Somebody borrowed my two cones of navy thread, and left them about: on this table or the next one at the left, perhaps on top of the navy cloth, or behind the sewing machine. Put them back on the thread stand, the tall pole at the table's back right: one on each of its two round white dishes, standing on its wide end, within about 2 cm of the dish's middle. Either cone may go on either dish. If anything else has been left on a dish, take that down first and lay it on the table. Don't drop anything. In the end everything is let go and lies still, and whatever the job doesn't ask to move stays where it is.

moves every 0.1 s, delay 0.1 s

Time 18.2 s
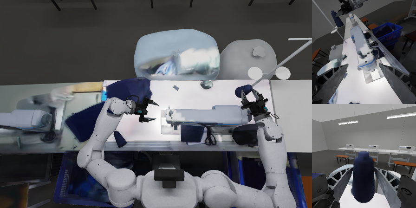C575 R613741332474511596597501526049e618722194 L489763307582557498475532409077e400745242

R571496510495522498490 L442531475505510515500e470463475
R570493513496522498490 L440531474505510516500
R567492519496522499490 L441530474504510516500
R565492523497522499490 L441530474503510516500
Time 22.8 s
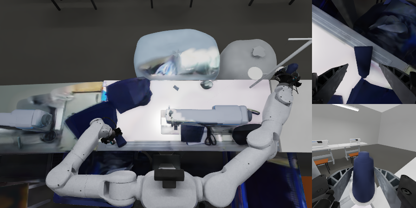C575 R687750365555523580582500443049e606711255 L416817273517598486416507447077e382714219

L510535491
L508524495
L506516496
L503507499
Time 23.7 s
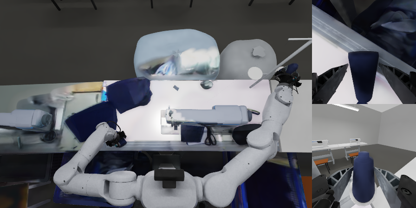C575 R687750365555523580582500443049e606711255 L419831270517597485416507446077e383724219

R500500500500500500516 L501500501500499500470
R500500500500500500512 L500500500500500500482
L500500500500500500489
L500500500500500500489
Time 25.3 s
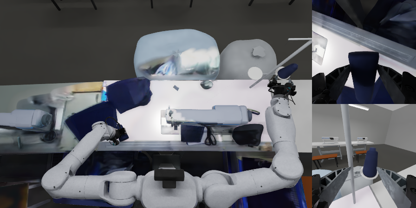C575 R668747350540526588592496460064e619700226 L429808280531595504411531465059e381706218

R438488483502471505500 L546461536523517488490
R438489485501471505500 L547461537522517489490
R438489485501472504500 L548461538521516489490
R437490485500472503500 L550459538521516488490
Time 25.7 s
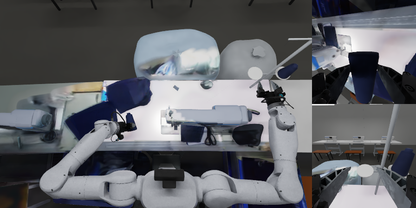C575 R639745343496529596600501504064e621712209 L448793295549584523414551501059e381705219

R436492484500471503500 L549459537521516489490
R436493483499471502500 L548458537520516490490
R437494482498471501500 L550458536520516490490e515558521
R436492482499470500500 L552457537520516489490e521554529
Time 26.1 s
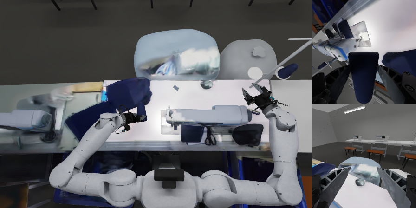C575 R612742336455528584589506546064e621712208 L467777309567568530426556537059e384721224

R436493481498469500500 L554458535518517488490
R435494481498469501500 L554460534518517490490
R437497485498471500500 L558463531518516490490
R438503488497472499500 L561466528517517491490e530508551
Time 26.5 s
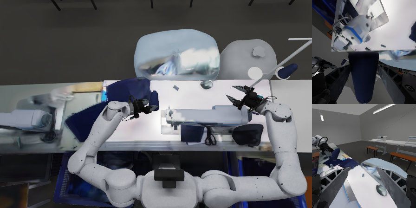C575 R585737328422527556560508580064e621702219 L489762323583549527447552567059e394738238

R448508498497480499500 L565474523516517491490e533502551
R458512506498488498500e489493533 L566480520516516493490
R472510506499495499500e494501518 L570491512515516493490
R483507504 L572497507514516493490
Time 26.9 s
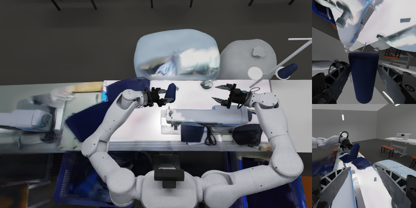C575 R566739328411528535539509592064e617695233 L515754331593534516471538588059e409742256

R492503502 L569505502513515493490
R497500501 L566507500513514493490
L555506500513514494490
L546502502513514493490
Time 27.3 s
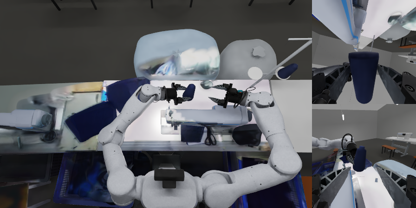C575 R563741329411529535539510592064e616695235 L541756332598522501494521598060e428743269

L529498505510510495490
L517498504506506497490
L506496503503503498490
L502498501
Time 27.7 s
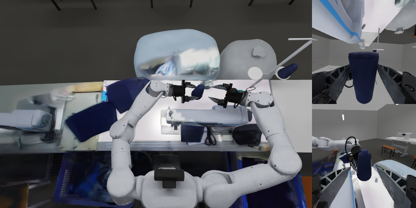C575 R563741329411528535539510592064e616695235 L552756333598516491507509599060e442741274

hold
L501498500
L501498499
L501498499
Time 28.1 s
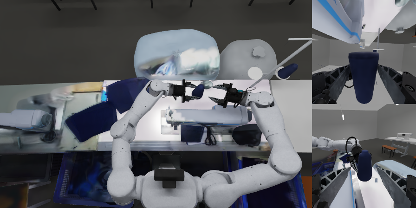C575 R563741329411528535539510592064e616695235 L552756333598516490508508599060e443741275

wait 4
R493503504499500501514
R486506508499500502514
R473511512499500502508
R464514514
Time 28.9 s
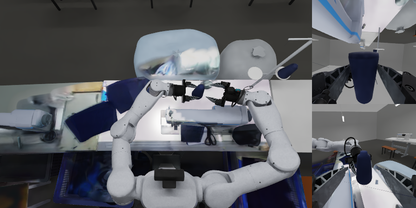C575 R559742332410526535539511591077e615695238 L552756333598515490508508599060e443740275

R469512509
R479508505
R491504502
R496502500
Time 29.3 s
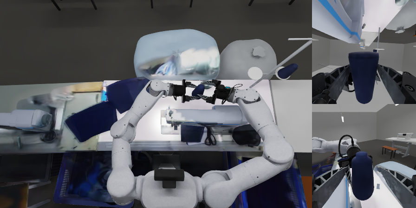C575 R550745336410526535539512591077e612694244 L552755333598515490508508599060e443740275

hold
hold
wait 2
R500500500500500500460
R500500500500500500460
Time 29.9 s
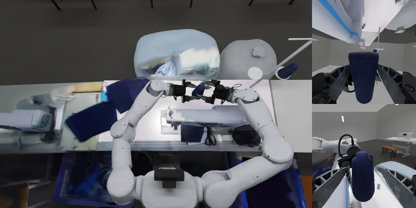C575 R549746336410526535539512591071e612694245 L552755333598515490508508599060e443740275

R500500500500500500472
R501500501500501500487
R501500501500501500487
R501500501500500500487
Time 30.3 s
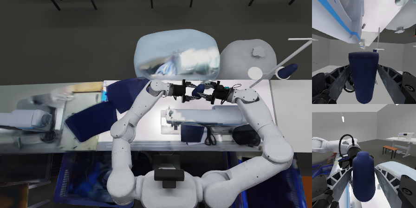C575 R548746335410526535539512592050e612694245 L552756333598515490508508599060e443740275

hold
hold
hold
hold
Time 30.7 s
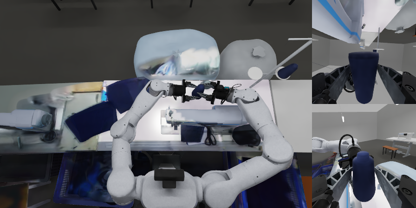C575 R548746335410526534538512592050e612694245 L552756333598515491508508599060e443740275

L500500499500500500519
L500500499500500500519
L499501501500500500513
L498502502
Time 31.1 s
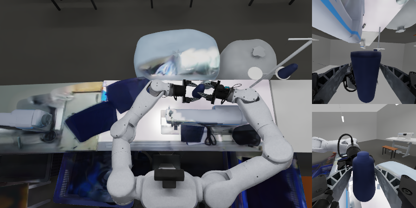C575 R549746336410526535539512591050e612694245 L553755332598515490509508599077e443740275

L499501502
hold
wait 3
R506498497 L494500501
R512496495 L489499501
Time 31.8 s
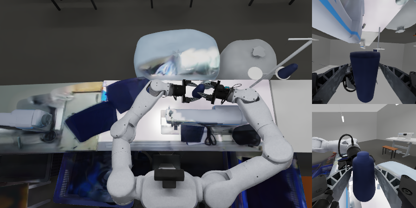C575 R549746336410526535539512591050e612694245 L552755333598515490509508599077e443740275

R530493495500506499490 L476497502
R545491496500512499490 L466495502
R559490508501525499490 L459494504
R566492520501534498490 L458492503
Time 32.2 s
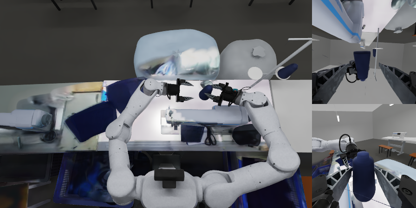C575 R559744333413528540545512588050e616695237 L544754334598515490509508599077e437740274

R566493524501536499490 L462491503
R565494526502536499490 L468491503
R564495524501535498490 L479493501
R564495523501534498490 L487495501
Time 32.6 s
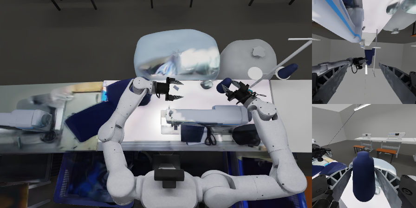C575 R590743345451532581587509548050e621703218 L528750335598515491508508599077e428738272

R564492523502534498490 L495498500
R563493521501534498490 L498499500
R562492520500534497490
R561492520500534496490
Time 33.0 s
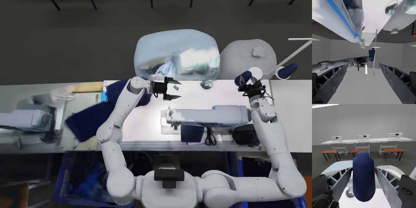C575 R618741354500532595600507498050e621704217 L526749336598515490508508599077e426738271

R556498523499531496490
R550504527499529496490e484479554
R532513529499517496490e482491551
R514524529498505497490
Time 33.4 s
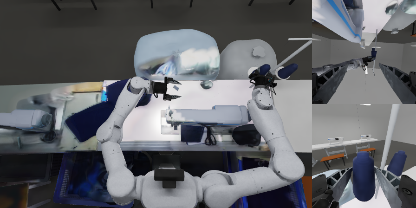C575 R642740362542531585589504455050e617696232 L525749335598515490509508599077e426738271

R509523519498502498490
R504513513
R501505506
R501501502
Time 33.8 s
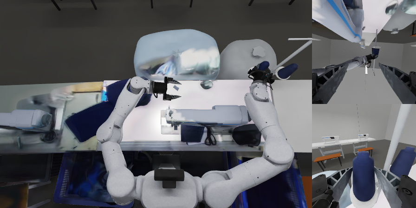C575 R646748369545532583588502452050e613696243 L525749335598515490509508599077e426738271

hold
R500498501
R500498501
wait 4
R500501499
R499502499501499500490
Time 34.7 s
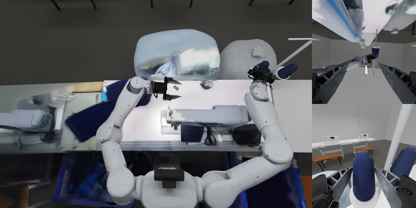C575 R646748370545531583588502452050e613696244 L525749335598515490509508599077e426738271

R499503498502499499490
R500504497
R500506497501500500490
R500505497
